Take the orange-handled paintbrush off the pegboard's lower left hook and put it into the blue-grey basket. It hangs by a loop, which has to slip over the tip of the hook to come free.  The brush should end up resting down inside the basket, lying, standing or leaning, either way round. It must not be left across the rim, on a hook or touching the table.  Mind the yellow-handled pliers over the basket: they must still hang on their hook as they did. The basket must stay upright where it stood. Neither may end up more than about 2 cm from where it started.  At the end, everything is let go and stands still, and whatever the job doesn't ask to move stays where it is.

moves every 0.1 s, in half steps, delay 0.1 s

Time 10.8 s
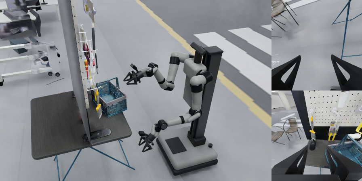C534 R478739625414526456456505590054e568779676 L508856570434566464472522593090e617803615

B517511500
B517510500
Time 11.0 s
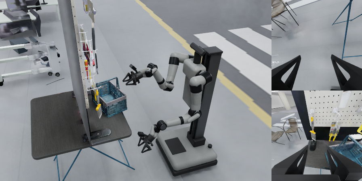C534 R477739623414526456456505590054e566779674 L507856568434566464472522593090e615803613

B517510500
B516510500
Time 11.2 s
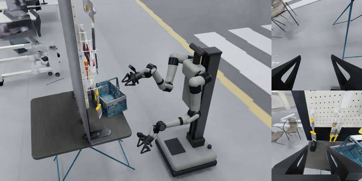C534 R475739621414526456456505590054e565779672 L505856566434566464472522593090e613803612

B516511500
B516511500
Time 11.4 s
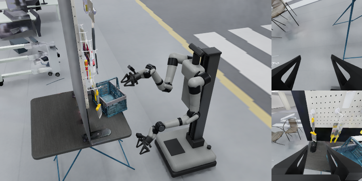C534 R474739619414526456456505590054e563779670 L503856564434566464472522593090e612803610

B516511500
B517511500
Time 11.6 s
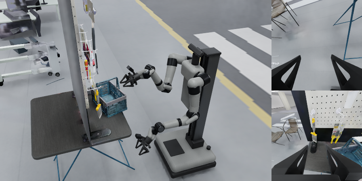C534 R472739617414526456456505590054e562779669 L502856562434566464472522593090e610803608

B517511500
B517511500
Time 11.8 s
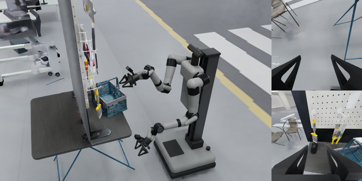C534 R471739616414526456456505590054e560779667 L500856560434566464472522593090e609803606

B517510500
B516510500
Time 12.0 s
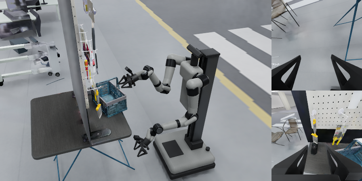C534 R469739614414526456456505590054e559779665 L499856558434566464472522593090e607803604

B516510500
B516511500
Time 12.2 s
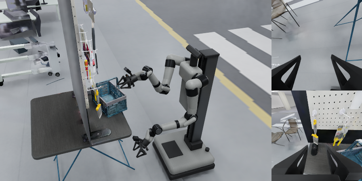C534 R467739612414526456456505590054e557779663 L497856557434566464472522593090e605803602

B516511500
B517511500
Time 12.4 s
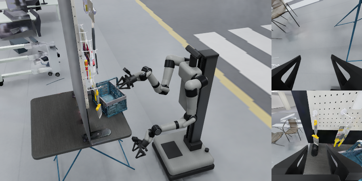C534 R466739610414526456456505590054e556779661 L496856555434566464472522593090e604803600

B513508500
B508505500
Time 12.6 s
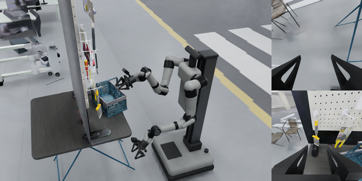C534 R464739608414526456456505590054e554779659 L494856553434566464472522593090e603803599

B504503500
hold
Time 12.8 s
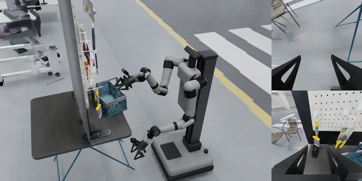C534 R464739608414526456456505590054e554779659 L494856552434566464472522593090e602803598

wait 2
R480500490
R460500479
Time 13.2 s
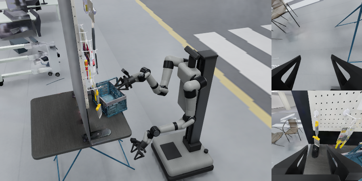C534 R463739606414526455455505589054e553778658 L494856552434566464472522593090e602803598

R431500466
R413494456
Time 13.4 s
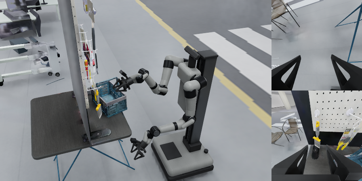C534 R456740603414527456456505589054e551774657 L494856552434566464472522593090e602803598

R411494449
R416490448
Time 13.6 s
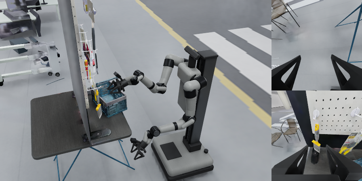C534 R446742599414527456456505590054e548768655 L494856552434566464472522593090e602803598

R432492455
R446494460
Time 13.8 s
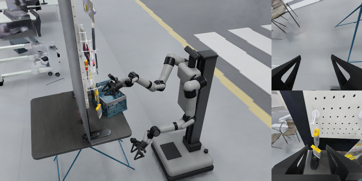C534 R438743595414528457456505590054e546760653 L494856552434566464472522593090e602803598

R459494470e473438506
R471492478e475444511
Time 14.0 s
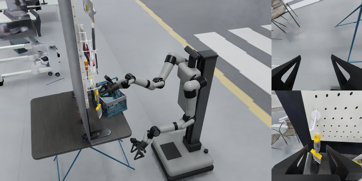C534 R433744590415527455455507589054e543754653 L494856552434566464472522593090e602803598

R483486495
R491492508
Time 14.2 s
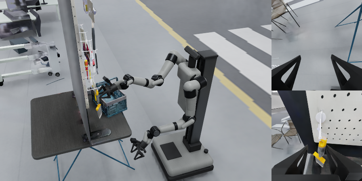C534 R432742588415526454454505588054e542750653 L494856552434566464472522593090e602803598

R495498509
R495500509
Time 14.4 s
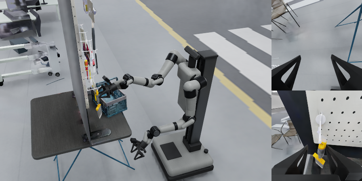C534 R432742588415526454454505589054e542749653 L494856552434566464472522593090e602803598

R496500507
R496500507
R496500507
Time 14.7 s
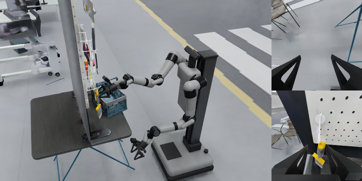C534 R432742588415526455454505589054e542750654 L494856552434566464472522593090e602803598

R499498504
hold
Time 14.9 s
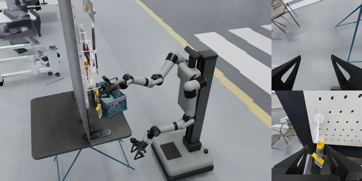C534 R432742589415526455455505589054e542750654 L494856552434566464472522593090e602803598

hold
hold
R498498506500500500484
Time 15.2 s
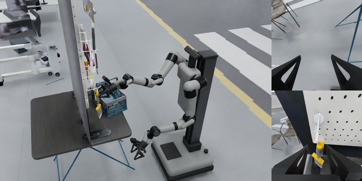C534 R432742589415526455455505589054e542750654 L494856552434566464472522593090e602803598

R495500509500500500484
R496498507500500500493
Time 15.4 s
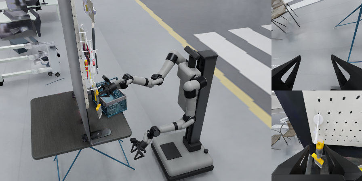C534 R431741590414525455455505589037e541750654 L494856552434566464472522593090e602803598

R499502502500498500464
R500500500500498500463e495502509
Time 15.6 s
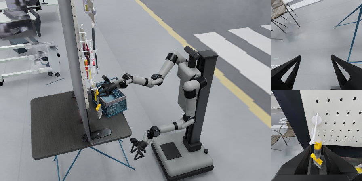C534 R431741591414525456456505589023e541750654 L494856552434566464472522593090e602803598

R500502500500498500478
R499504502503500499482
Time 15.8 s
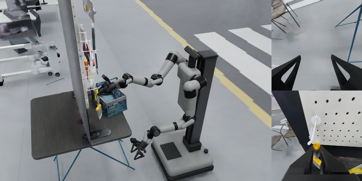C534 R431741591414524455455506589019e541750655 L494856552434566464472522593090e602803598

R500504500503500499482
R503504497503500499482
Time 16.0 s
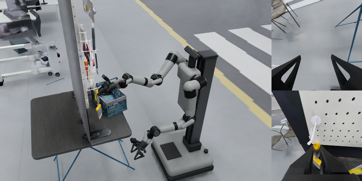C534 R431741591414525455455506589019e541750655 L494856552434566464472522593090e602803598

R504498499
R506492502
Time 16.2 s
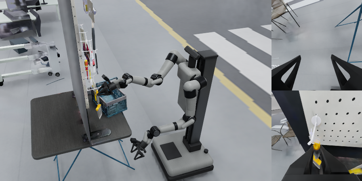C534 R431741591414525455455506589019e541750655 L494856552434566464472522593090e602803598

R506486502
R510486503
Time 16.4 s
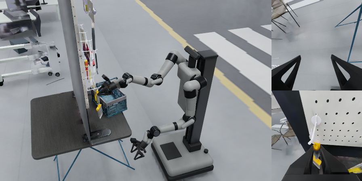C534 R431741591415526455455505589019e541750655 L494856552434566464472522593090e602803598

R511486504
R513488504
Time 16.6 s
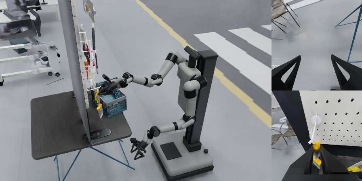C534 R432740592414526455455505589019e541751655 L494856552434566464472522593090e602803598

R513492506e496518511
R513490504e496516511
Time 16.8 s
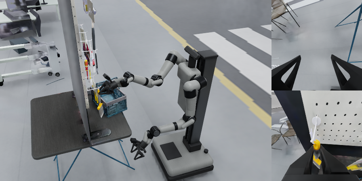C534 R434739591415526455455506589019e541753656 L494856552434566464472522593090e602803598

R510488507
R510490509
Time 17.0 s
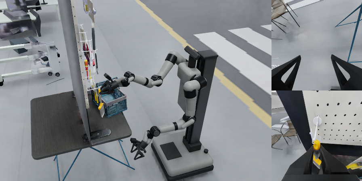C534 R435738592414526456455505589019e541754656 L494856552434566464472522593090e602803598

R513490504
R513490506
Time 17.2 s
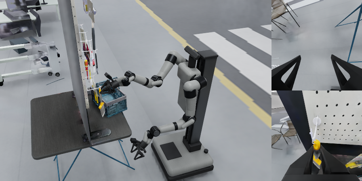C534 R436738593414526455455505589019e541755656 L494856552434566464472522593090e602803598

R513490504
R513490506
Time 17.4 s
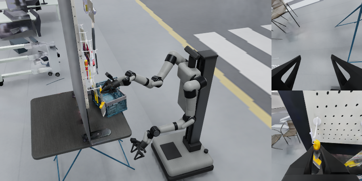C534 R437737593414526456455505589019e541756656 L494856552434566464472522593090e602803598

R513490506
R507492504
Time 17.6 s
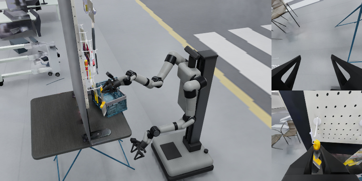C534 R439737594414526456455505589019e542757657 L494856552434566464472522593090e602803598

R510492503
R513492504
